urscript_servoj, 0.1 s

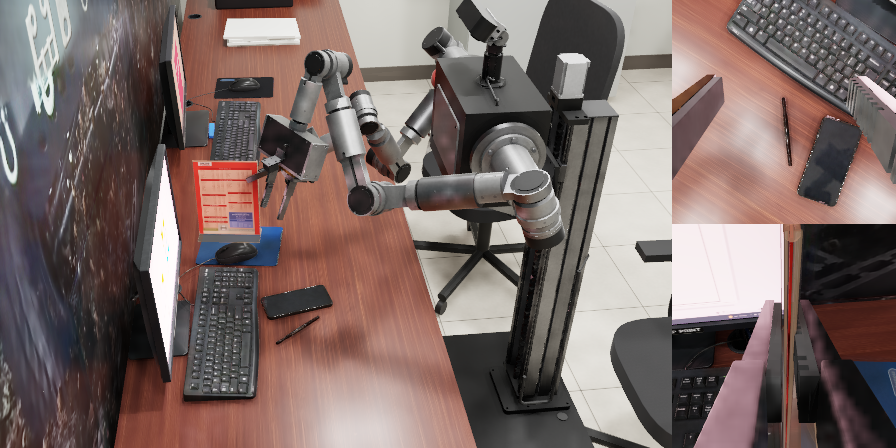R joints 135 -112 -119 -97 -32 92 27, 526 -102 281, 89 -9 -45, -11 -99 -1, 5. L joints -159 -117 126 -79 -5 141 -76, 483 173 371, 33 20 -92, 53 -85 0, 53. Camera 502 1558 1272, -9 -82 -56, -99 11 0
servoj([2.3589, -1.9600, -2.0684, -1.6897, -0.5632, 1.6051, 0.4649]) # right
rq_move(242) # right
servoj([-2.7688, -2.0505, 2.2011, -1.3811, -0.0887, 2.4579, -1.3230]) # left
rq_move(109) # left

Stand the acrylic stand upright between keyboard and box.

servoj([2.4088, -1.9944, -2.1679, -1.6276, -0.3630, 1.5515, 0.4484]) # right
rq_move(255) # right
rq_move(110) # left
